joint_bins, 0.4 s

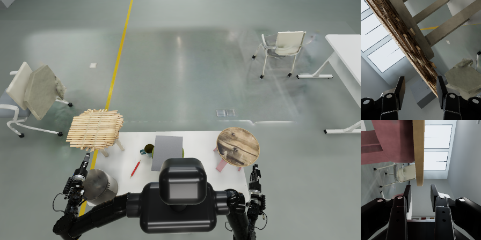R joints -33 -9 113 74 -63 21 37, 251 -527 250, 97 -26 0, 0 0 100, 31. L joints 38 60 -93 -76 45 -4 -27, 324 589 299, 95 7 -32, -30 53 -79, 45. Camera -95 5 1431, 52 -3 -85, -2 -100 2

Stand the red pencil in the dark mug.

128 128 128 128 128 128 128 93 131 148 134 111 163 123 135 146
